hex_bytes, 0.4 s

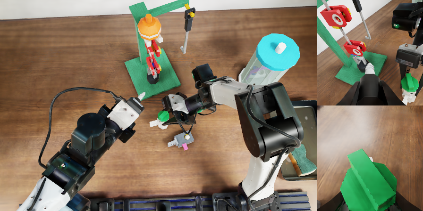R 8 827 275, -84 50 -23, -27 0 96, 33. L -76 658 258, 49 38 79, 75 28 -60, 22. Camera 890, -1 93 36, 100 1 0

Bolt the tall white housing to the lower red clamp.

97488E7337917FF73EFFF7A97A18797AE893539FFF
